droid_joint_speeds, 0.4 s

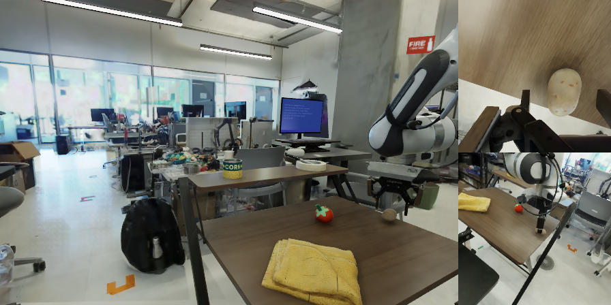R joints 2 58 -21 -92 19 151 40, 661 -222 41, 6 -15 -99, 91 42 -1, 70. Camera 246 542 332, 90 -40 -16, -41 -91 2

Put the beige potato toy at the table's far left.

[-0.03, 0.04, 0.02, 0.03, 0.00, 0.01, -0.01, 0.25]
